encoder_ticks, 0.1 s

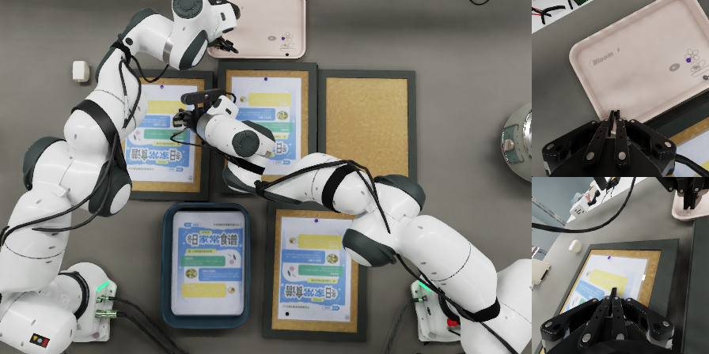R joints 50 78 6 -52 -21 175 59, 517 248 28, 39 59 -71, 31 -81 -50, 0. L joints -25 66 -3 -56 4 131 -1, 733 145 24, 15 -8 -99, -47 -88 0, 9. Camera 209 -1 1267, 9 0 -100, 0 -100 0
2620,2937,2121,1459,1811,4035,2714,0,1759,2797,2014,1415,2088,3534,2038,9

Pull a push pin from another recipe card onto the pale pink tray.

2619,2952,2122,1473,1812,4032,2711,0,1752,2813,2012,1454,2087,3511,2034,0
